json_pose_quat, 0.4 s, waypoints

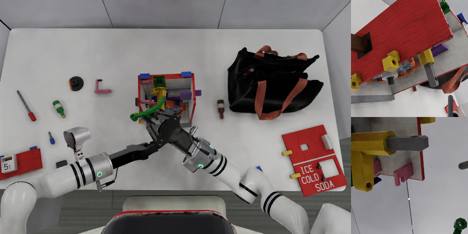R 299 51 289, 50 77 39, -85 52 5, 10. L 251 46 177, 39 -79 -47, -23 -58 78, 11. Camera 147 -11 866, 25 0 -97, -1 -100 0
{"right": {"position": [0.299, 0.051, 0.289], "rotation": [0.721, -0.249, 0.491, 0.421], "gripper": 0.010}, "left": {"position": [0.251, 0.046, 0.177], "rotation": [0.461, 0.856, -0.011, 0.233], "gripper": 0.011}}

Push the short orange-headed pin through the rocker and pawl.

{"right": {"position": [0.318, 0.036, 0.268], "rotation": [0.623, -0.075, 0.564, 0.537], "gripper": 0.000}, "left": {"rotation": [0.460, 0.856, -0.012, 0.233], "gripper": 0.000}}
